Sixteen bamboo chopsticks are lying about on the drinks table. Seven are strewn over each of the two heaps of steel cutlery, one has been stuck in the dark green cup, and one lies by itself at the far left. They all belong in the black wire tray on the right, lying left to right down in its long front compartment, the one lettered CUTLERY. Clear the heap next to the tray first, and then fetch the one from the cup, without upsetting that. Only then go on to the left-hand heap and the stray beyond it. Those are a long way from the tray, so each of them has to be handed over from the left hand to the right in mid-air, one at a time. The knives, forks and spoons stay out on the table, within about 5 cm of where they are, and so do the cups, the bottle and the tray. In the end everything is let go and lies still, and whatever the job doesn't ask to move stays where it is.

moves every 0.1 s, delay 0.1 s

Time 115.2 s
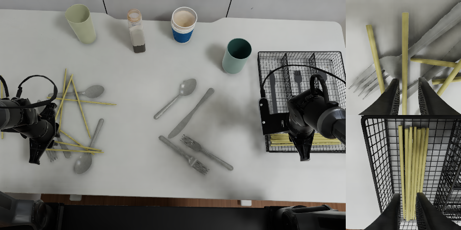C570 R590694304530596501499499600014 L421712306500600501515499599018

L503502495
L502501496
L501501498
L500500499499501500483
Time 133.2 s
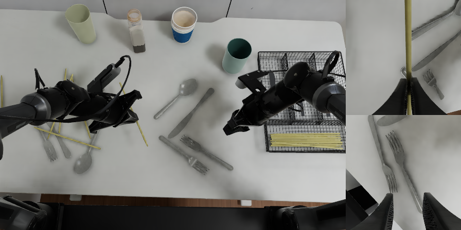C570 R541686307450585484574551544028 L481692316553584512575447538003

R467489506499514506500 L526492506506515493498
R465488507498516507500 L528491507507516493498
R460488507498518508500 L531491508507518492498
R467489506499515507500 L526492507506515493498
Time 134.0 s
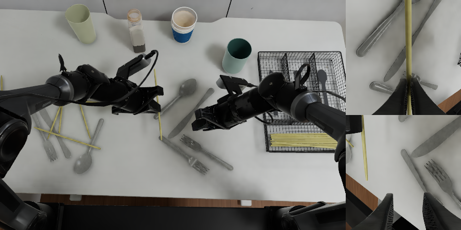C570 R521684307439579495578562513028 L498690322565576505576435507003

R474489506500509505500 L512493500501505497498
R478490505501507504500 L507494498500503498498
R481490506501506504500 L506494498500503498498
R483491506501505503500 L506494498500503498498
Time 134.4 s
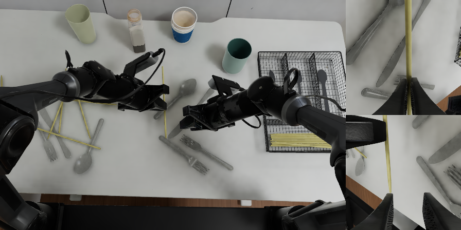C570 R513683308436577499577564505028 L500690323566575503575434503003

R485491506501504503500 L506495498500503498498
R485491506501504503500 L504496498
R485491507502504503500 L503498499
R485491508502504503500
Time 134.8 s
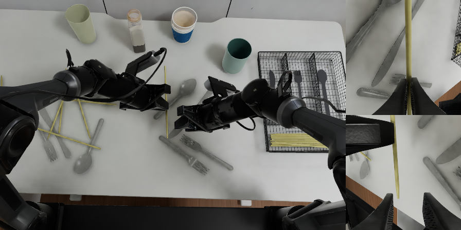C570 R510683307435576500576565501028 L502688323568574502574432501003

R487491509502503503500
R490492508502502503500
R493492508502502503500
R493492508502501503500
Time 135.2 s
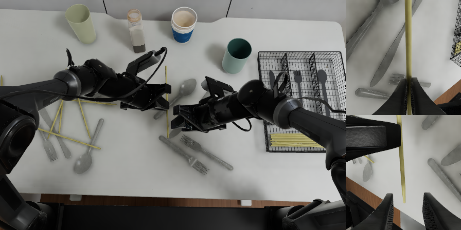C570 R508683308435576501576565499028 L502688323568573502573432501003

R494492507502501503500
R494492507503501502500
R495493506503501502500
R497495504
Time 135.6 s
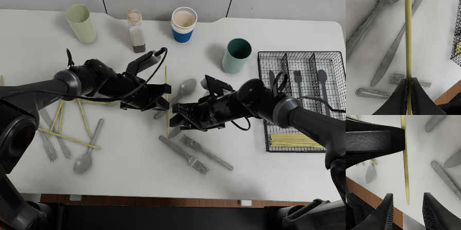C570 R507682309434575502575566499028 L502688323568573501573432501003

R498496502
R499497501
R500498501
hold
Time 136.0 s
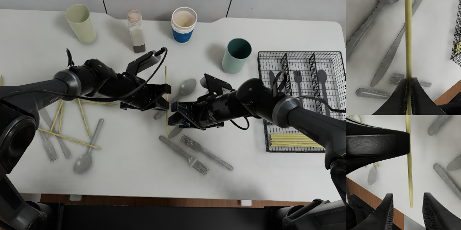C570 R507681309434575503575567499028 L502688323568573501573432501003

hold
R495507501502498500500
R490516501503497500500
R484523501503497500500
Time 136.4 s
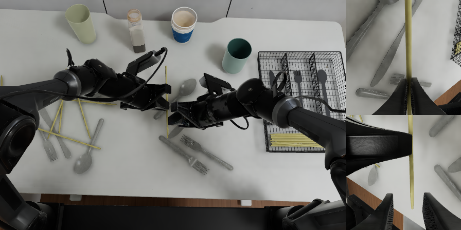C570 R506682310433574504574567502028 L502688323568573501573432501003

R481528500502497500500
R487521499
R494512499
R498506500
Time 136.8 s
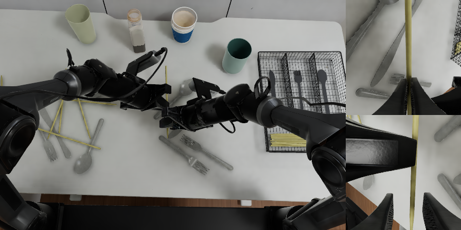C570 R501688310433574505574567506028 L502688323568573501573432501003

R500505499
R500505499
R500506498
R500505498498500499472
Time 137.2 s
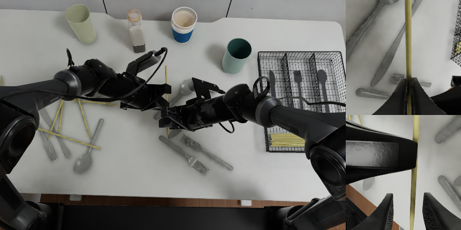C570 R501688310433574505574567506028 L502688323568573501573432501003

R500503499499500499472
R500501500499500500487
hold
hold
